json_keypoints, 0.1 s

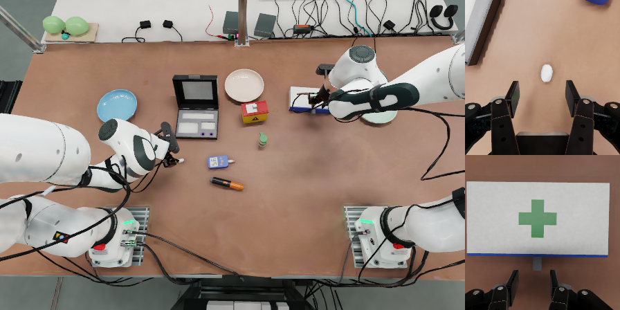R 509 -334 95, 14 -1 -99, -10 -99 0, 42. L 287 305 76, 10 -24 -96, -92 -40 0, 56. Camera -11 32 940, 33 2 -95, -1 -100 -3
{"right": {"points": [492.8, -333.0, 213.4, 512.3, -303.7, 94.6, 506.0, -365.2, 94.5]}, "left": {"points": [274.4, 334.3, 192.1, 251.9, 290.2, 76.3, 321.8, 320.4, 76.3]}}

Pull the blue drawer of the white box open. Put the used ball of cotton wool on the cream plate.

{"right": {"points": [491.9, -333.0, 205.7, 511.3, -303.3, 86.9, 505.0, -365.4, 86.7]}, "left": {"points": [272.8, 332.9, 181.9, 250.4, 288.9, 66.1, 320.0, 319.0, 66.0]}}
